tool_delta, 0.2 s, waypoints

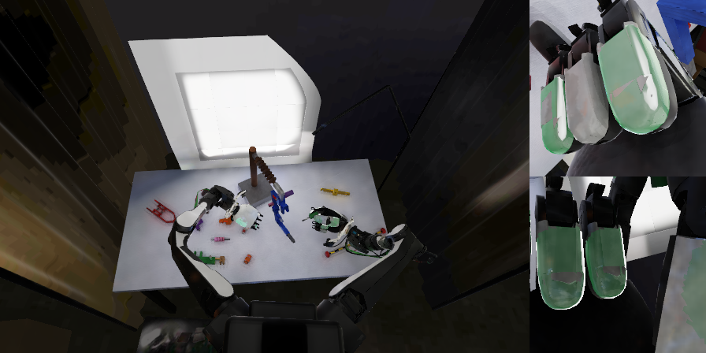R 201 1112 565, -54 -79 29, 39 -54 -75, 17, tips 45 98 72, 49 55 76, 24 79 11, 36 79 -5, 51 78 -21. L -75 1283 626, 1 100 1, 91 0 -41, 30, tips 20 -104 68, 22 -46 71, 16 -78 7, 32 -76 -5, 50 -74 -17. Camera 1306, 0 83 56, 100 0 0

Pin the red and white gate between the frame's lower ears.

R500500501500501500483t500501500i500500500 L498500510500499500492t500501500i500499500
